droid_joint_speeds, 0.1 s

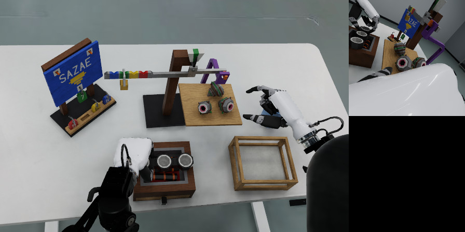R joints 29 -36 34 84 -88 -29 6, 472 -122 134, 24 96 -17, 87 -13 47, 56, tips -45 113 187, -44 185 202, -49 123 148, -68 130 137, -88 137 128. L joints 1 12 -66 -119 129 -35 32, 346 130 49, 6 -59 -80, 99 -4 11, 21, tips 36 114 189, 39 173 200, 43 125 148, 65 130 140, 85 134 133. Camera 21 201 850, 50 -15 -86, -7 -99 13

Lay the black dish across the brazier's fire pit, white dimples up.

[0.00, 0.00, 0.00, 0.00, 0.00, 0.00, 0.00, 0.37, 0.000, 0.000, 0.000, 0.000, 0.000, 0.000, 0.000, 0.000, 0.000, 0.000, 0.000, 0.000, 0.000, 0.000, 0.000, 0.00, 0.00, 0.00, 0.00, 0.00, 0.00, 0.00, 0.72, 0.000, 0.000, 0.000, 0.000, 0.000, 0.000, 0.000, 0.000, 0.000, 0.000, 0.000, 0.000, 0.000, 0.000, 0.000]
